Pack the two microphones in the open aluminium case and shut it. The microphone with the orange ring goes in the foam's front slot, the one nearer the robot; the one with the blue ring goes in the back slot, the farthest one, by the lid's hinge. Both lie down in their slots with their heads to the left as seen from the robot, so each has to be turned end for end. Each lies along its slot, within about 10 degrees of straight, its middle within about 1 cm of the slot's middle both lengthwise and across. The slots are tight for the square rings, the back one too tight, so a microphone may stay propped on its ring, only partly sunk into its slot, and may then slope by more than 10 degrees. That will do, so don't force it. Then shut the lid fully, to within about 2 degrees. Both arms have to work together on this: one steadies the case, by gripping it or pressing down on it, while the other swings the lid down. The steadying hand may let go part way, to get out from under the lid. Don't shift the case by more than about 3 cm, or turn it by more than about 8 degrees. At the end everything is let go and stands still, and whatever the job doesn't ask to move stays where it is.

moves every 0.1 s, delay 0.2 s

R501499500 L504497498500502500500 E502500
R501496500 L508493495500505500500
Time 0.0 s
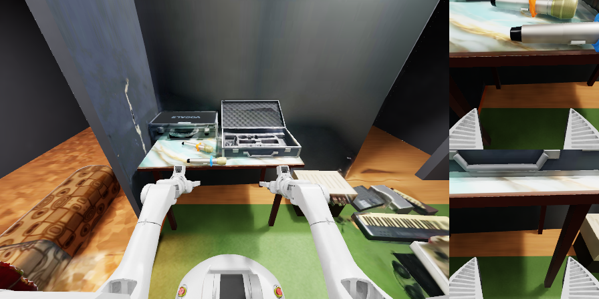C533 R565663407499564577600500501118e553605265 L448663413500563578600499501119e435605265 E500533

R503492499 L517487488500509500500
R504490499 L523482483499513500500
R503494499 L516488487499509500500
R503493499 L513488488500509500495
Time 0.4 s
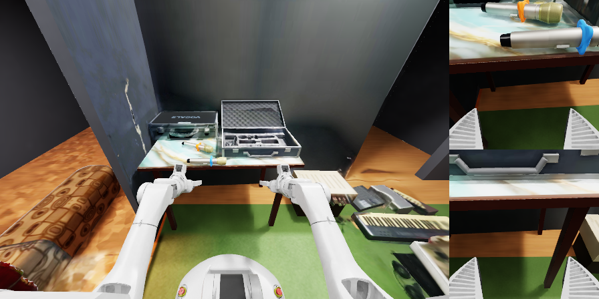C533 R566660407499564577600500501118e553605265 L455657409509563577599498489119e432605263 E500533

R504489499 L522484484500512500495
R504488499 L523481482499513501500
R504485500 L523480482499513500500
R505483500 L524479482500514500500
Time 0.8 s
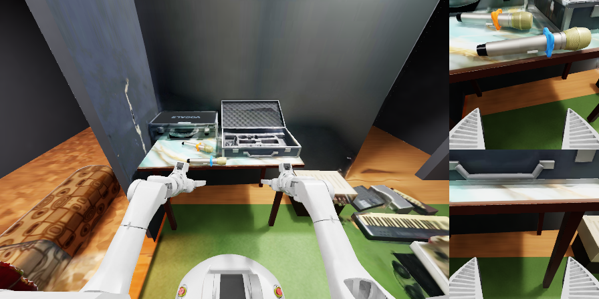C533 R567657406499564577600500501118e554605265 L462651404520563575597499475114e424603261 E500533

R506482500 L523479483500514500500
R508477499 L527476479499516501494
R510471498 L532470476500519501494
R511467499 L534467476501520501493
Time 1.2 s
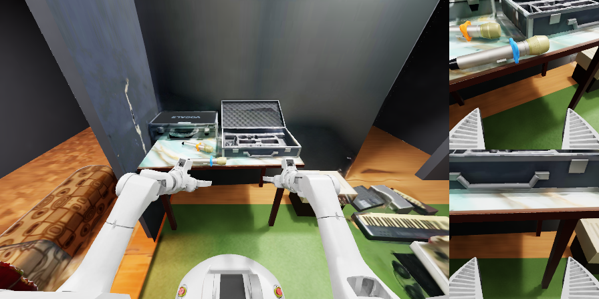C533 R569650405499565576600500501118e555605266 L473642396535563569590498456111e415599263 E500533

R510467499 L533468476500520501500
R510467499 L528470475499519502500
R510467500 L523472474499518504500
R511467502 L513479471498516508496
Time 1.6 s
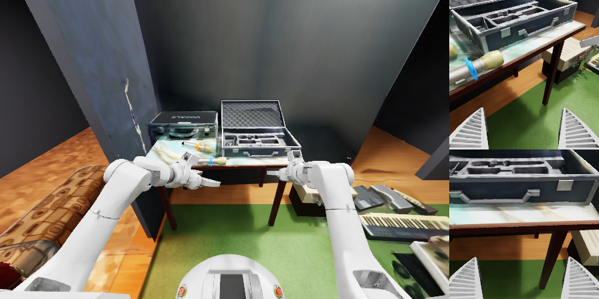C533 R573638404499565576600500501118e559604270 L487629384553564556574498433103e405590268 E500533

R513467503501500500500 L504485470497514511500
R520469504500501498490 L493491468496511514500
R525466504500501498490e557485516 L487494468495510516500
R524472504501501498495e543487512 L482496486498504512500e470435520
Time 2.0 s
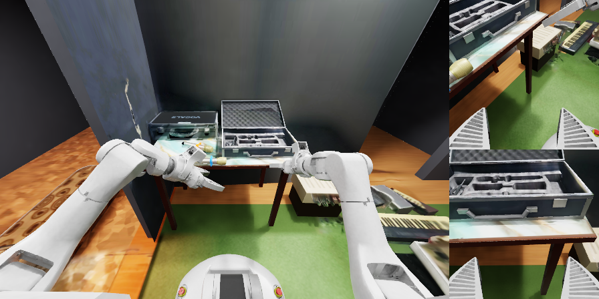C533 R574628405497563578600502503114e569602273 L492624369556572541557502418099e396576276 E500533

R525472507502501497492e531488510 L477494484498505514500e476427522
R521472510503501498492 L476494478497507517500
R514479509503501499495 L480487495501504512500
R512481509502500500488 L482483498502504511496
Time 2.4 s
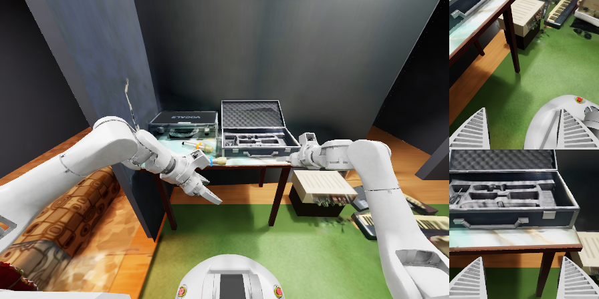C533 R581617407498561579600500502100e582598277 L488627355545585528547504412099e387553285 E500533

R513477511503500500488e524487507 L486495475497508514500e503438524
R512482509503500500494e526488503 L487486493501505511500
R517482511503501499489 L488479498503505511500e508449518
R516478513503500499488 L488490479498508514500
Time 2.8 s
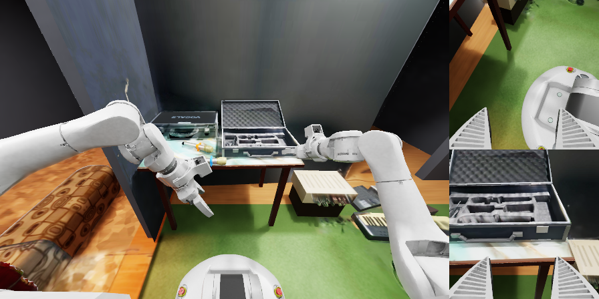C533 R586610410498558581600500502087e588595279 L482626349533591523540509409094e387533293 E500533

R510481511503500500493e521487503 L492484494501506509500
R512479511503500500488e525485501 L493481498502506510500
R519477513504501499488 L489494476497508514500e528452522
R514481511503501499494 L494488492500507510500
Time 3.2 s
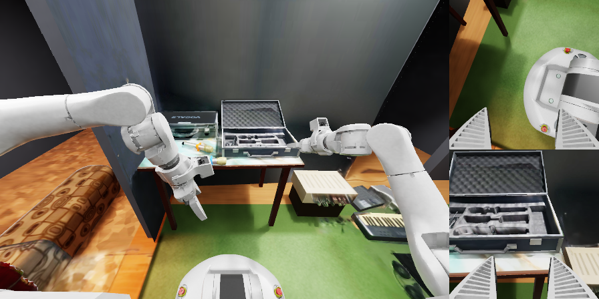C533 R590604414498556583600500503069e595591280 L478626337520597515530508405094e393516300 E500533

R510484510503500500491 L496486495501507509495
R511481511503499500491e522483501 L490495476497508513495
R510485508502500499495e522484498 L493495485499506510500
R514485508502501499493 L493494487499507510500
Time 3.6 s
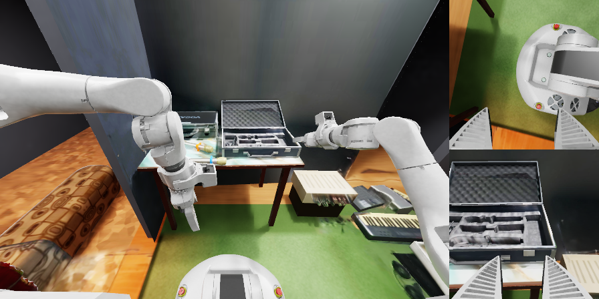C533 R593597418497553585600500503053e601586281 L473625327505600509519508402089e403503307 E500533

R512484509503501500493 L489497474496508514500e548461513
R507488507 L493497483498506510500e541463507
R505491505501500500495e511490499 L497493491500506509500
R505491505501500500495e512489499 L495496483498507510500
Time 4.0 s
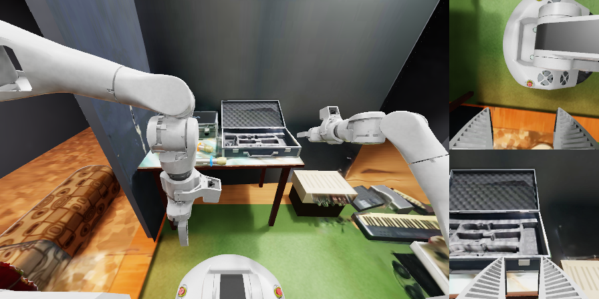C533 R598593420498551586600500502046e606582281 L469624319490599505509506401089e418492312 E500533

R509490505 L494498482498507510500
R505494504 L497499491499504506500e532478496
R501496503 L498499493499503505500e531477493
R500497502 L498498494500503505500
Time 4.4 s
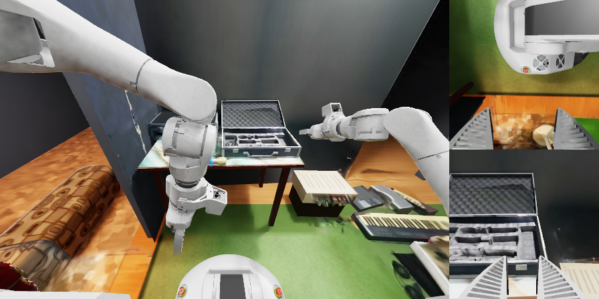C533 R599590421499550587600499502042e609579281 L466623312478598502501503400089e432484313 E500533

R500497502501500500500e507495496 L497499491499503505500
Re508495496 L498499493499502504500e525485493
R504498501 L498500494499502503500e525484490
R502500501 L500499499
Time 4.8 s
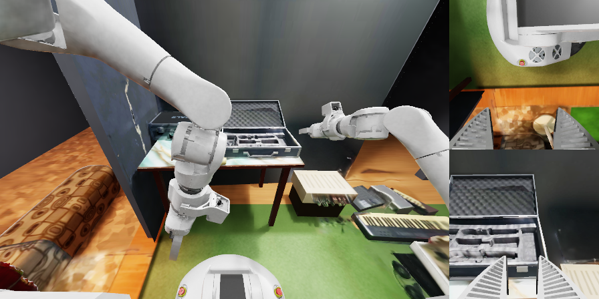C533 R599589422498549587600500502042e610578281 L464623308472596501498501400089e441478311 E500533

L499499498500502502500
L499500496e518491493
L499500494499501502500e521489491
L499499497500502502500
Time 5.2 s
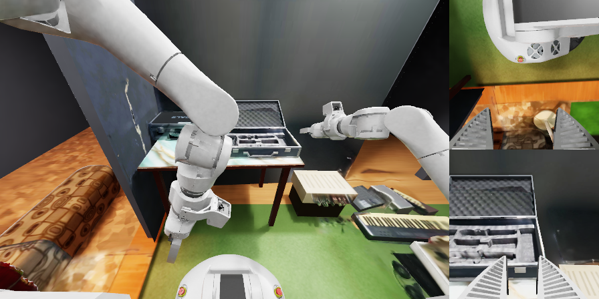C533 R600589422499549587600499502042e610578281 L464623306470595501496500400089e448474308 E500533

L499500498
L499501498
Re504498498 Le507497497
Re504498498 Le507497497
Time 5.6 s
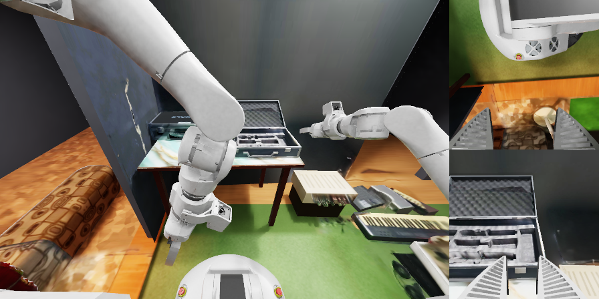C533 R600589422499549587600499502042e611577281 L464622306468595502493500400089e452472306 E500533

R502499500
hold
hold
hold
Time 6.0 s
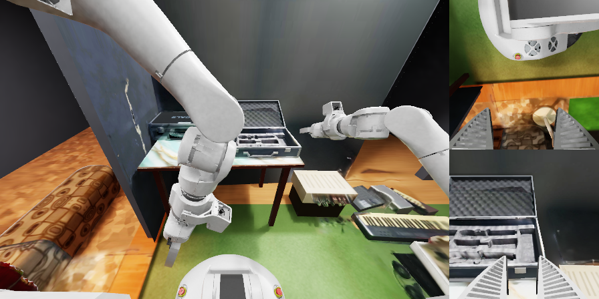C533 R600589422499549587600499502042e611577281 L463622305468595502494500400089e453471305 E500533

B505500501
B510499501
B515499500
B519498500
B521498500
B522497500
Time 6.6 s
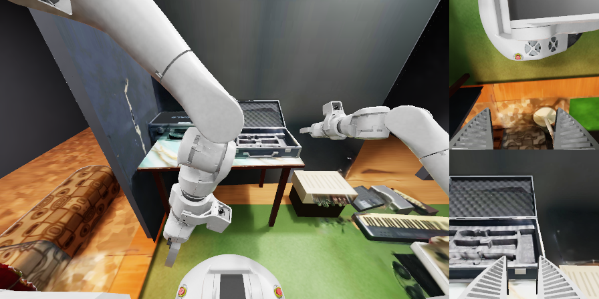C533 R600589423499549587600499502042e611577281 L463623306468595502494500400089e453471306 E500533

B522497500
B523496500
B523496500
B523496500
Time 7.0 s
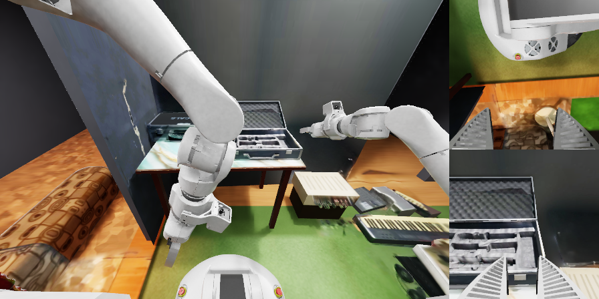C533 R601588423498549587600499503042e614576282 L466622305468595502495500400089e456471305 E500533

B523496500
B522496500
B522496500
B522496500
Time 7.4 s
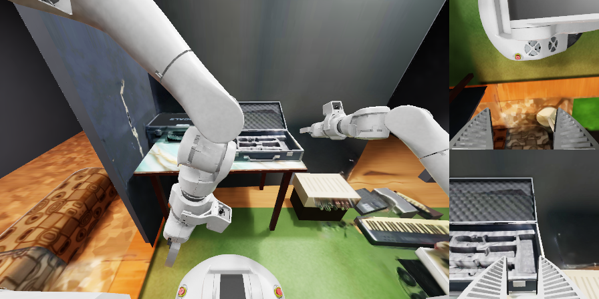C533 R602585420498549587600499502042e614573279 L466619304468595502494500400089e456467303 E500533

B522496500
B522496500
B523496500
B523496500
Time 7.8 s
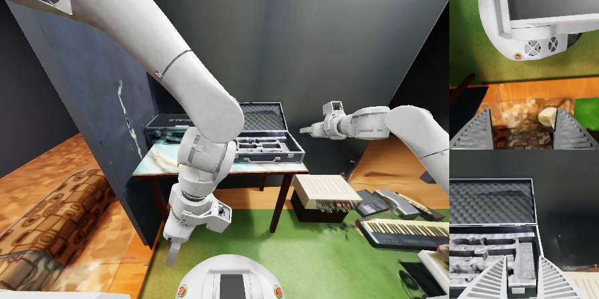C533 R600586424497549587600499503042e614574283 L466620306468595502495500400089e456468305 E500533

B523496500
B523496500
B522496500
B522496500
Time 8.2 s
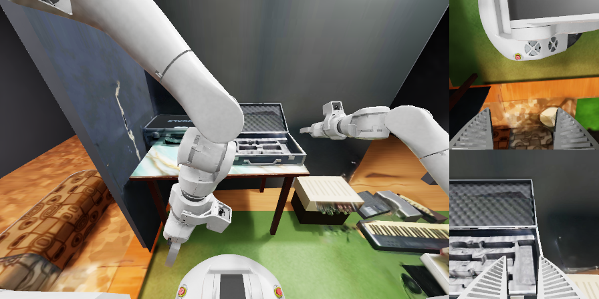C533 R599585421498549587600499503042e612573280 L464619304468595502495500400089e454468303 E500533

B522496500
B522496500
B522496500
B523496500
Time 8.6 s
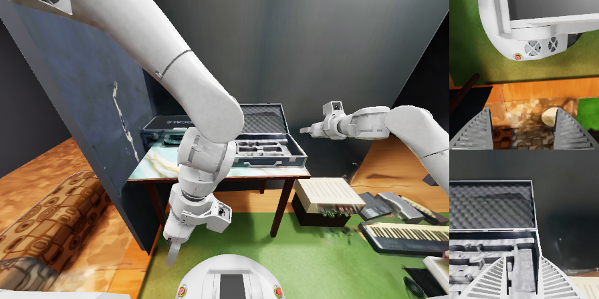C533 R598585419498549587600499503042e611573278 L463619302468595502495500400089e453468301 E500533

B523496500
B523496500
B523496500
B522496500
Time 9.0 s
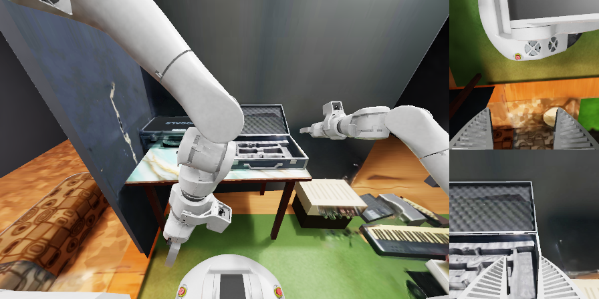C533 R599586423498549587600499503042e612575282 L464620306468595502494500400089e454469305 E500533

B522495500
B522495500
B522495500
B522496500
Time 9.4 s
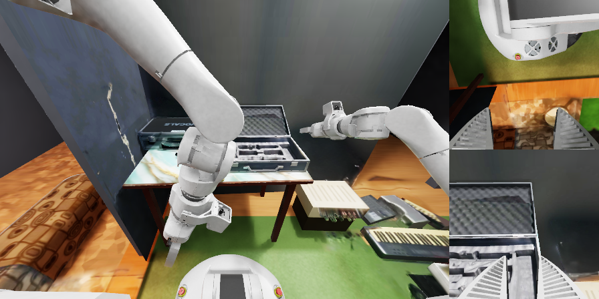C533 R602587422498549587600499502042e615576281 L467621305468595502494500400089e457470304 E500533

B523496500
B523496500
B523496500
B523496500
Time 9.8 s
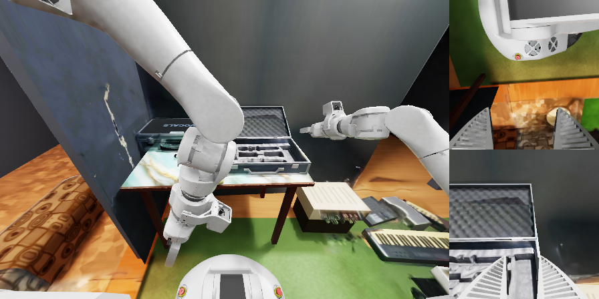C534 R602587421498549587600499503042e614575280 L466621304468595502495500400089e456469303 E500533

B522496500
B522496500
B522496500
B522496500
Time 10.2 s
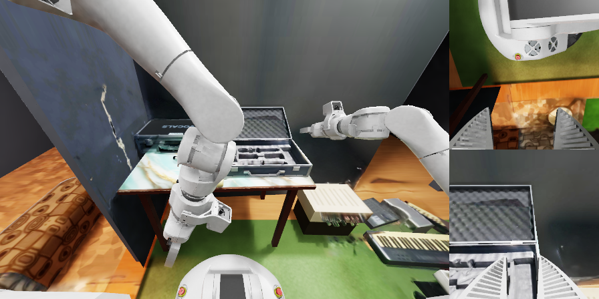C534 R600588420499549587600499501042e611577279 L463622305468595502493500400089e453471304 E500533

B522496500
B522496500
B522496500
B523496500
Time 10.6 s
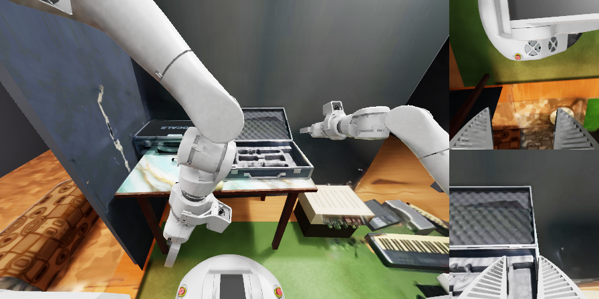C534 R599588424497549587600499504042e613576282 L464622305468595501496500400089e454470304 E500533

B523496500
B523496500
B523496500
B522496500
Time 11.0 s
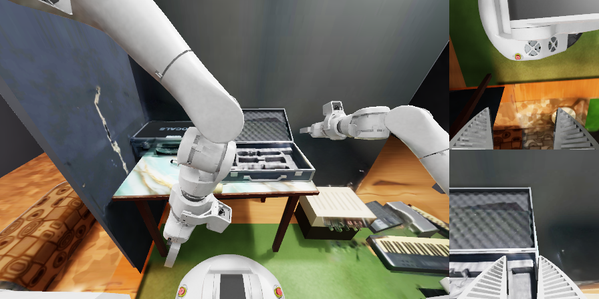C533 R602589422497549587600499504042e617577281 L468623303468595501496500400089e458471302 E500533

B522496500
B522496500
B522496500
B523496500
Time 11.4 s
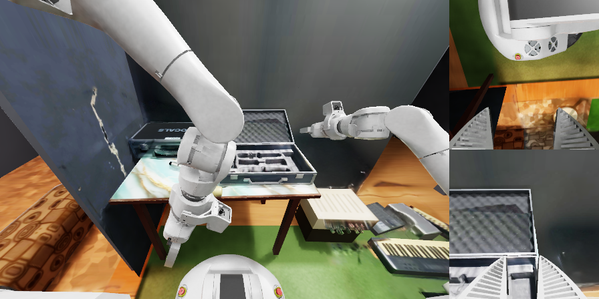C533 R601587421499549587600499502042e612575279 L464621304468595502494500400089e454469304 E500533

B523496500
B523496500
B523496500
B522495500
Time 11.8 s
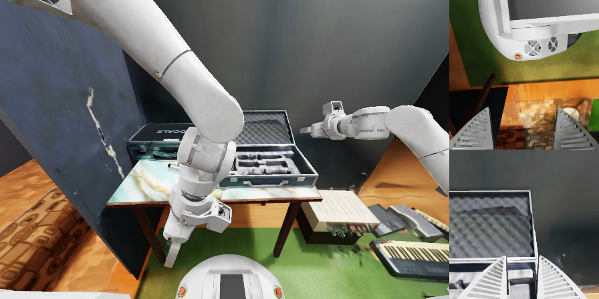C533 R600586424497549587600499504042e615574282 L467620304468595501496500400089e457469303 E500533

B522495500
B522495500
B522496500
B522496500
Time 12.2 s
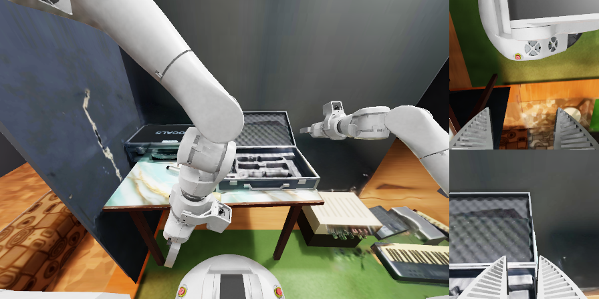C533 R601586423498549587600499503042e614574281 L466620305468595502494500400089e456468305 E500533

B523496500
B523496500
B523496500
B523496500
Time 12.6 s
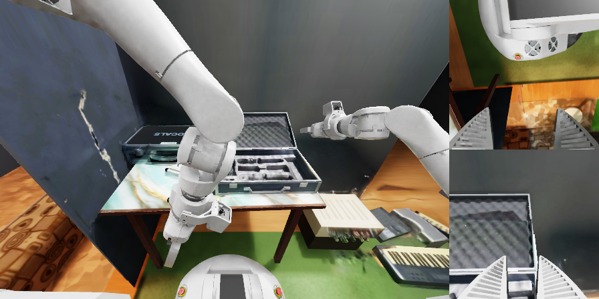C534 R601588420500549587600499501042e612576279 L464621305468595502493500400089e454470305 E500533

B522496500
B522496500
B522496500
B522496500
